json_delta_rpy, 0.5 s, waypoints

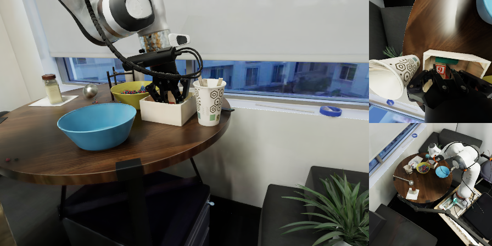R 552 -57 26, 8 -19 -98, -42 89 -21, 34. Camera 152 -488 253, 65 63 -42, 69 -73 -3

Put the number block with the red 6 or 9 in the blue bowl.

{"arm": {"position": {"x": -9.7, "y": 10.5, "z": 83.1}, "grip": 0.00}}
